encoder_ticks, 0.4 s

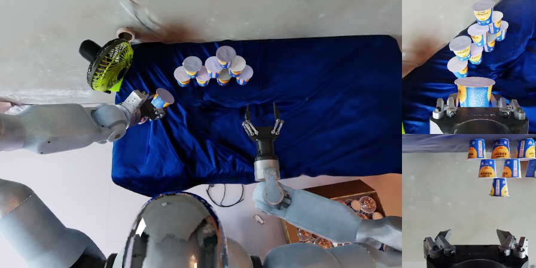R joints -27 24 -47 121 -141 -25 -61, 525 -224 209, 99 4 12, -4 100 0, 82. L joints 109 55 -55 -113 -107 1 -15, 568 106 148, 62 -37 -69, -68 -70 -23, 57. Camera -3 -31 1159, 41 0 -91, 1 -100 0
1739,2326,1516,3427,445,1761,1359,82,3283,2672,1423,767,835,2057,1881,57

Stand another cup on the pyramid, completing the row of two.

1739,2326,1516,3427,445,1761,1359,82,3366,2654,1379,820,871,1930,1881,27
